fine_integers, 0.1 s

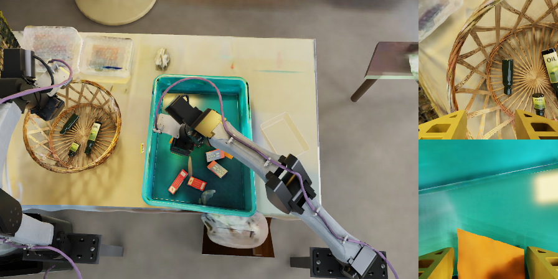R 339 100 21, 10 40 -91, 98 -18 3, 55. L 371 437 182, 32 7 -95, -50 -83 -23, 35. Camera -7 -13 1116, 30 2 -95, 6 -100 0
33889,10021,2065,-21831,-18262,-5013,5468,37094,43743,18151,-28328,8293,-4358,3482

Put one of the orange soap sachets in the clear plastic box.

33893,10009,2684,-21836,-18236,-5008,5376,37068,43739,18160,-28333,8294,-4350,3475
